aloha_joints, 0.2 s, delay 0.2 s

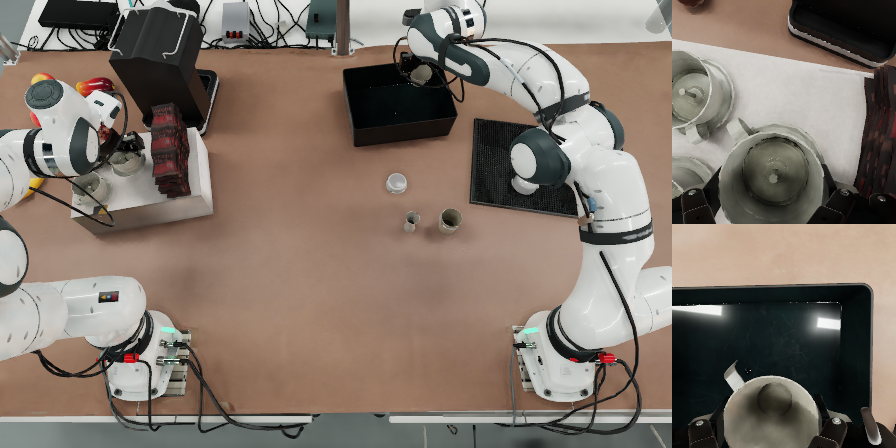R joints 19 54 6 -52 -4 111 15, 739 -218 153, 5 4 -100, 15 -99 -3, 70. L joints 6 -19 1 -157 4 151 -14, 437 589 194, 23 5 -97, 31 -95 2, 76. Camera -191 18 1187, 40 1 -92, 0 -100 -1
[0.111, -0.339, 0.014, -2.740, 0.069, 2.638, -0.243, 0.85, 0.324, 0.949, 0.110, -0.912, -0.071, 1.937, 0.270, 0.78]

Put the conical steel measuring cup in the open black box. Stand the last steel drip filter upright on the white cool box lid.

[0.119, -0.331, 0.014, -2.743, 0.110, 2.659, -0.287, 0.40, 0.343, 0.960, 0.089, -0.899, -0.097, 1.937, 0.293, 0.33]
